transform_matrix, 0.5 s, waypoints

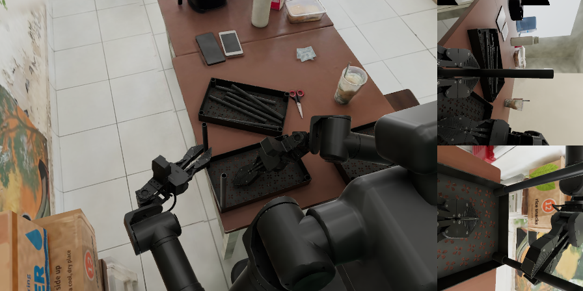R 313 202 21, -3 76 -65, 100 5 1, 0. L 406 283 112, 56 -81 -20, -82 -57 0, 15. Camera -78 385 987, 48 -14 -86, -29 -96 0
right matrix: -0.041 0.999 -0.031 0.313 0.653 0.050 0.755 0.202 0.756 0.011 -0.655 0.021; gripper: 0.000
left matrix: 0.111 -0.824 0.555 0.406 -0.169 -0.566 -0.807 0.283 0.979 -0.004 -0.202 0.112; gripper: 0.015

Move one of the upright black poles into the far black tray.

right matrix: -0.031 0.999 -0.032 0.313 0.666 0.045 0.744 0.198 0.745 0.002 -0.667 0.014
left matrix: 0.120 -0.824 0.553 0.406 -0.167 -0.566 -0.807 0.283 0.979 0.005 -0.205 0.130; gripper: 0.000
